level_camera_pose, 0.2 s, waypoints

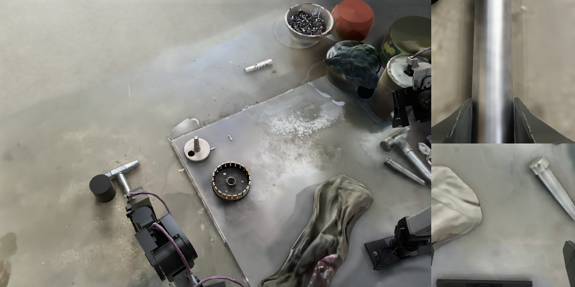R 548 912 625, -13 89 45, 97 2 26, 87. L -257 1209 470, -48 40 79, 87 5 50, 25. Camera 1219, 0 86 51, 100 0 0
R637728406487589545597502526087 L436802367452540579587505550025

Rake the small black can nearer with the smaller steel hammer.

L447800376460537584591503542000
